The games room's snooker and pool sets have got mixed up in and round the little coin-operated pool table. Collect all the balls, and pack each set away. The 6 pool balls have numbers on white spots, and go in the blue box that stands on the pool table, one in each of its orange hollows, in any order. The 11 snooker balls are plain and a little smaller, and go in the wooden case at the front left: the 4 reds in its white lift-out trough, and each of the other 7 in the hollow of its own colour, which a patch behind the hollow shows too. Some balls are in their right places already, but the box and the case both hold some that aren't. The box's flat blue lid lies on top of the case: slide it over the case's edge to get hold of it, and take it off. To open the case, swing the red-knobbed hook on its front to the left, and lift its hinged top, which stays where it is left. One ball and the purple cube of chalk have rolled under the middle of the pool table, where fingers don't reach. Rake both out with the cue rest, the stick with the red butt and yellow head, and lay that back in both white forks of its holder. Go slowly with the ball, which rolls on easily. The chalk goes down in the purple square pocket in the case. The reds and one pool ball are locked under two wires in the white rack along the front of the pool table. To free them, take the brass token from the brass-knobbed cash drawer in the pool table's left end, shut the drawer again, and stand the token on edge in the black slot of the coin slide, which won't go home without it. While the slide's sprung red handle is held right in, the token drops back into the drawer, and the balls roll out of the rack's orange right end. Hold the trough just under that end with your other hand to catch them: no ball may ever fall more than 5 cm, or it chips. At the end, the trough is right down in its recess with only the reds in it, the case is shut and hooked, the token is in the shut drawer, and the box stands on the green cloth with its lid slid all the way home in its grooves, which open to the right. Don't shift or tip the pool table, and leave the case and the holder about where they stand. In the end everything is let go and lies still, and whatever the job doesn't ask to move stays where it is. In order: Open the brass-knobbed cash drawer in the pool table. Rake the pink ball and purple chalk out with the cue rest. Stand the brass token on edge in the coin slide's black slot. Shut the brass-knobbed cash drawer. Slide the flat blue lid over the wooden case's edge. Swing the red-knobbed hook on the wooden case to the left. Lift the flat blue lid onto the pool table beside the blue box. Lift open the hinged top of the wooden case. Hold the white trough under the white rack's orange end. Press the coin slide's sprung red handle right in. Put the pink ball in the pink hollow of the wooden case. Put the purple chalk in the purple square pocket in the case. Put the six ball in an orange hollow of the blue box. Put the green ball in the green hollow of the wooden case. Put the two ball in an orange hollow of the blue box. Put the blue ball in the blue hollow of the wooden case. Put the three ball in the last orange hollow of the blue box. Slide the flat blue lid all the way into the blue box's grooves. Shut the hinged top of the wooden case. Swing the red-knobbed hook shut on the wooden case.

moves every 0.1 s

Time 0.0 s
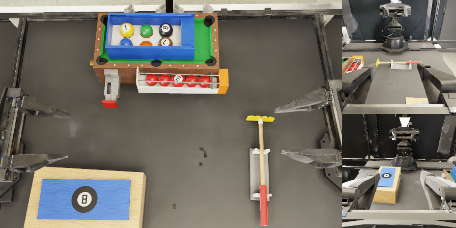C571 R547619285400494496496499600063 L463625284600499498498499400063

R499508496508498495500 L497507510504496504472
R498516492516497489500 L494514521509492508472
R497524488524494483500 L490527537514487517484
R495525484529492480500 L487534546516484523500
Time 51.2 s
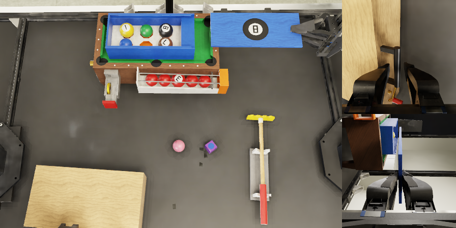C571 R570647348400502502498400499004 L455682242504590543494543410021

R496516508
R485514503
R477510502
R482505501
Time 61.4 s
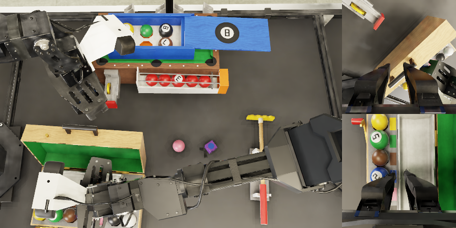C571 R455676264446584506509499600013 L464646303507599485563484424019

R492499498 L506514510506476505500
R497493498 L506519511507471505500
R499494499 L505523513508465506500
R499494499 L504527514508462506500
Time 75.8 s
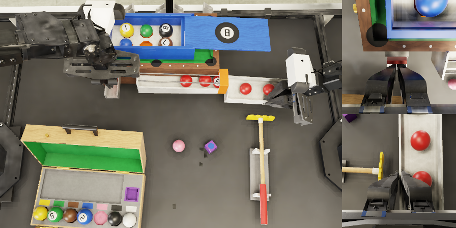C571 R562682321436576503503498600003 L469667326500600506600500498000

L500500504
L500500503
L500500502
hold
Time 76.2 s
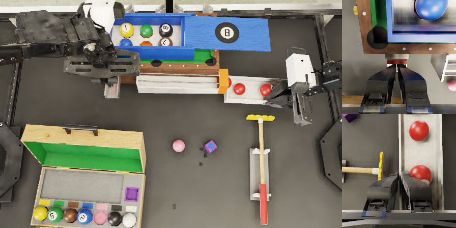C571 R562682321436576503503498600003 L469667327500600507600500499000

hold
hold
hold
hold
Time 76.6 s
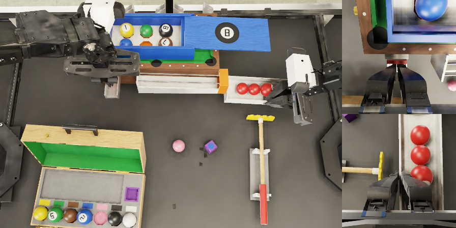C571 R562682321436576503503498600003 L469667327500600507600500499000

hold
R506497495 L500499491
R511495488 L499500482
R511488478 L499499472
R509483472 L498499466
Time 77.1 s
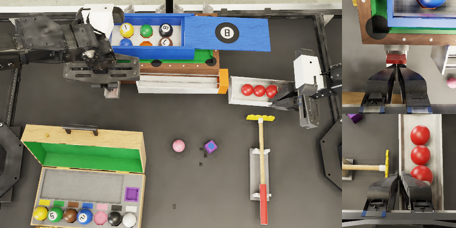C571 R564678318435576505506499600003 L470667322500600507600500500000

R497484461 L497499466
R487488454501498498498 L496499468
R475493448503498498498 L496488477
R474497454504497498498 L496477484
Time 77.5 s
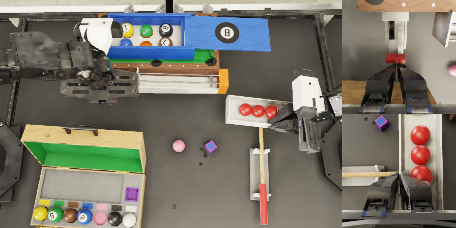C571 R559674301437578504509503600003 L469665314500600507600500499000

R475495465506495501498 L497481490
R476494473506496502498 L498477493500509500500
R477494477506497502498 L499484493499509500500
R472494468506496502498 L498477494499514500500
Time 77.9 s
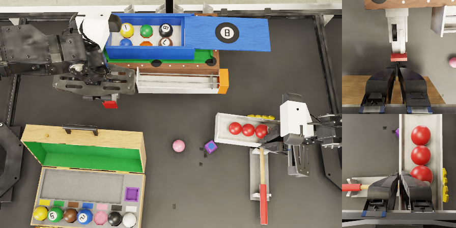C571 R553673292437578505511502599003 L468659314500600508600500494000

R476494474506495502498 L499484493499511500500
R471493464506495502498 L497481495498520500500
R465492457505498502498 L495480496498531501500
R460492445505496501498 L494476498497537501500
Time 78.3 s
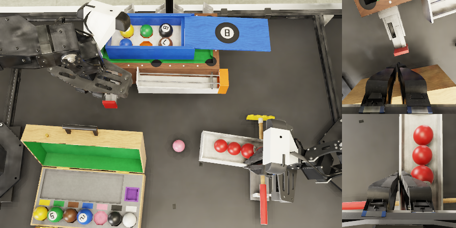C571 R544672280437578508513500599003 L467653314501600507595502469000

R458491443505496502498 L493475498497539500500
R455492448504498502498 L494475499497539500500
R451492451503499502498 L494476498498539499500
R443492464 L495479497498533499500
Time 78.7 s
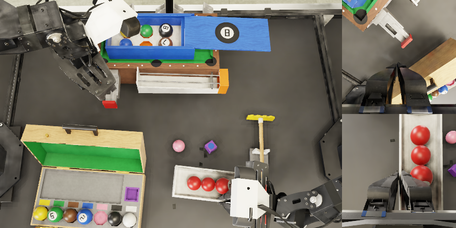C571 R529671262438578510511496599003 L465646316502600504568502427000

R437492474 L496482497498527499500
R432493491 L498489496498515499500
R431494503 L500493494498506499500
R429493510 L501497493
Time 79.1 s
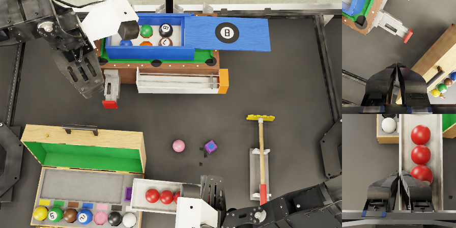C571 R505671256438578510510495599003 L464642317503600503551501414000

R429492510 L501498493
R429490509 L501498494
R430490509 L501498494
R434490510500501503498 L501498495
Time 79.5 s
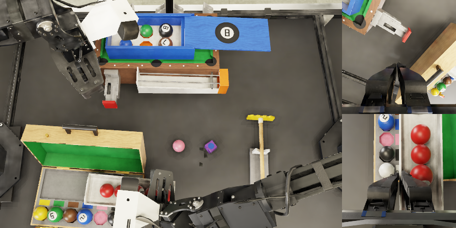C571 R484672258439578510510495599003 L464641317503600502550500414000

R439491510501501503498 L501498496
R445490510501500504498 L501499497
R451491511502500504498 L501500498
R456491511502500504498 L501500498
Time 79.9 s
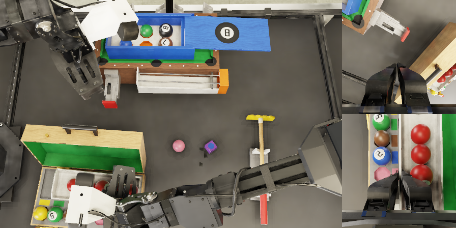C571 R464676262440579512511493599003 L464641316503600502550500413000

R458491510502500504498
R469494508502500503498
R479496507502500503498
R488491504502500503498
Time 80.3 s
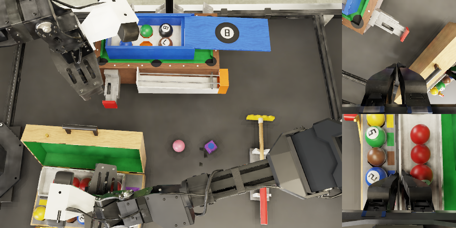C571 R455682264441580514511491599003 L464641316503600502550500413000

R491483502502499504498
R493481502501499504498
R494481502501499504498
R494480502501499504498
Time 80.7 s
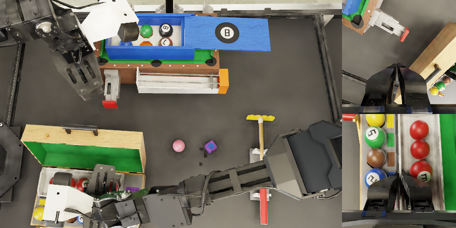C571 R455682264441580514511490599003 L464641316503600502550500413000

R494480502501499505498
R495482502501500504498
R496483501500500504498
R497485501499500503498
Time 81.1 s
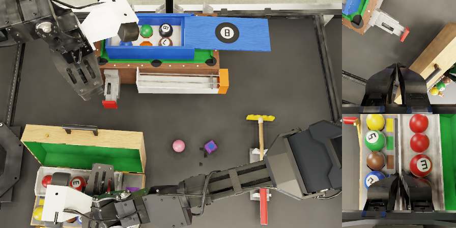C571 R454681264440579515510489599003 L464641316503600502549500413000

R498487501
R499491500
R500497499
R500499498
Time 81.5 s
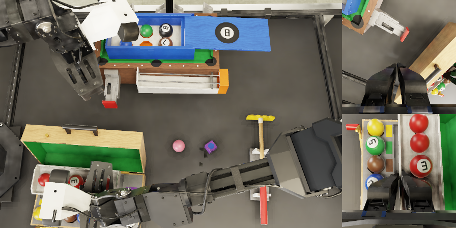C571 R453678265439578515511490599003 L464641316503600502549500413000

hold
hold
hold
hold
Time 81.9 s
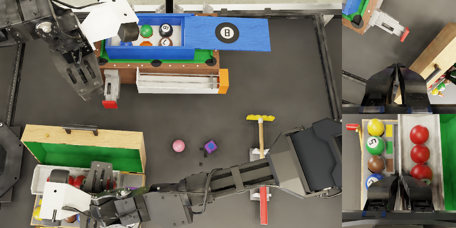C571 R453678265439578514511490599003 L464641316503600502549500413000

hold
hold
R500503500
R500506500
R501510500501500500498
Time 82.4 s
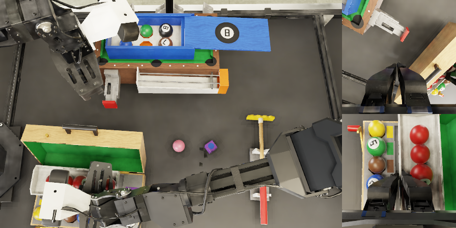C571 R453677264438577514511490599003 L464641316503600502549500413000

R502514500
R503518500
R503521500
R504519500502501497498
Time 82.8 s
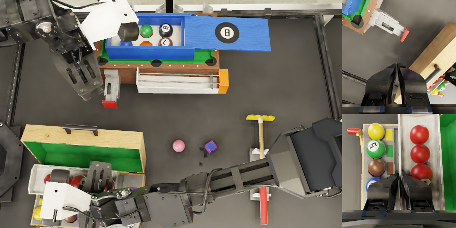C571 R452677265436575515511490599003 L464641316503600502549500413000

R504519500501501497498
R505520499501500497498
R505520498501500497498
R505519498501500496498
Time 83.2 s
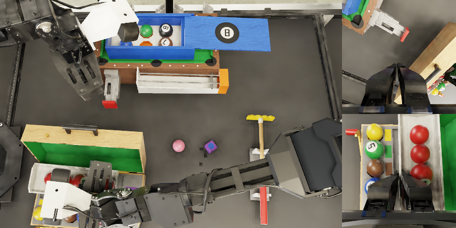C571 R452678265436575515512490599003 L464641316503600502549500413000

R505519498501500496498
R504516498501500497498
R503511498
R502506497
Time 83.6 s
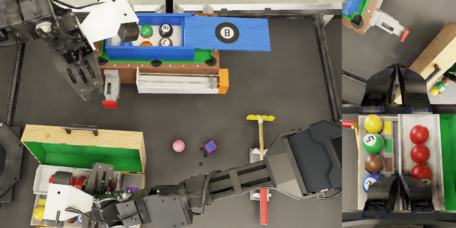C571 R453681265438577516512489599003 L464641316503600502549500413000

R501503499
hold
hold
hold
R503501501
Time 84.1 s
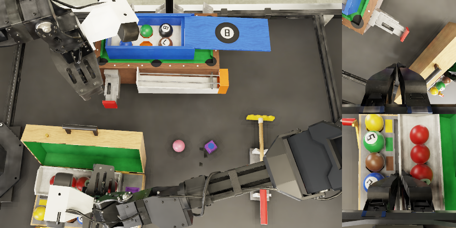C571 R453682264438577516512489599003 L464641316503600502549500413000

R506501500500500499498
R505500501499500496498
R503503501499500493498
R502502501499500494498
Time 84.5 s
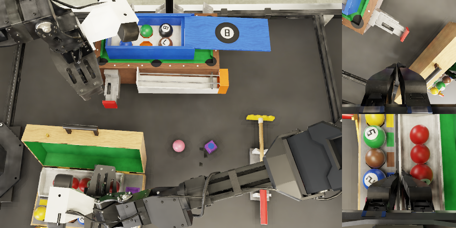C571 R455683264441579516510488599003 L464641316503600502549500413000

R500500502
R500500502
hold
hold
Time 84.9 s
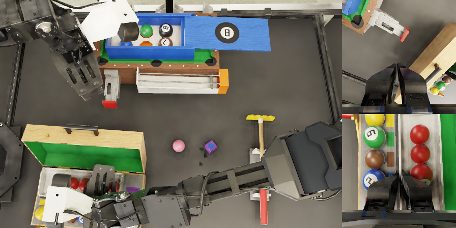C571 R455683264443580515510488599003 L464641316503600502549500413000

R500499502
hold
hold
R499500497499501501498
R499500492
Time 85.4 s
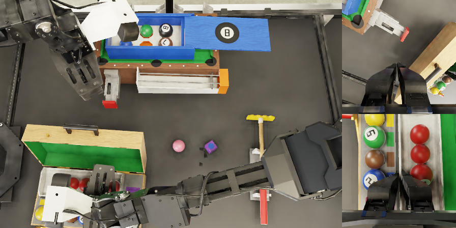C571 R455683264443581515510489599003 L464641316503600502550500413000

R499500493
R499500494
R499500495
R499500495
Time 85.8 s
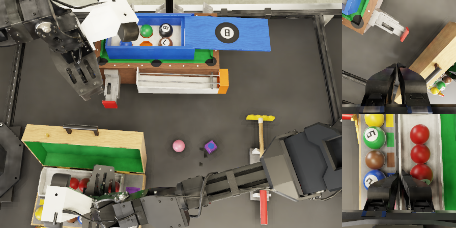C571 R455683264443581516511489599003 L464641316503600502550500413000

R499500495
R499500495
R499500495
R500499496
R500500497
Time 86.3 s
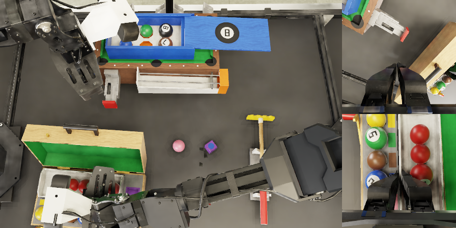C571 R454683263443581515511489599003 L464641316503600502550500413000

R500499498
R500499498
R500499498
R500499498
R500499498
R500499498
R500499498
R500499498
R500499498
R500499498
R500499501500500501514 L500500500501500500540
R500498504500500501510 L500500500501500500540
